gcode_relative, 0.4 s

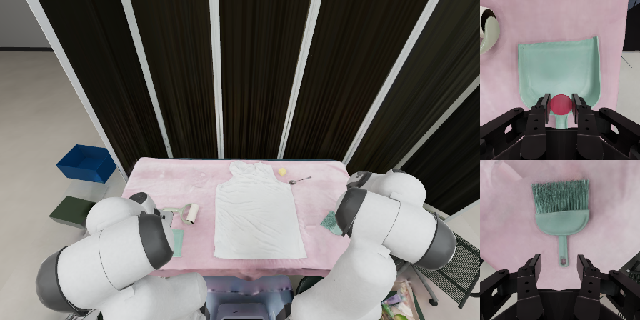R 394 -535 143, -2 8 -100, 70 -71 -7, 45. L 296 398 91, 1 -1 -100, -100 -5 -1, 26. Camera -129 33 1085, 69 1 -73, 3 -100 1

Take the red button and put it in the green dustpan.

T1 G91 G1 X-0.6 Y-3.9 Z-26.4 A-2.6 B-1.3 C1.0 S45.2
T2 G91 G1 X-0.2 Y0.6 Z0.0 A0.1 B0.2 C-0.2 S0.0
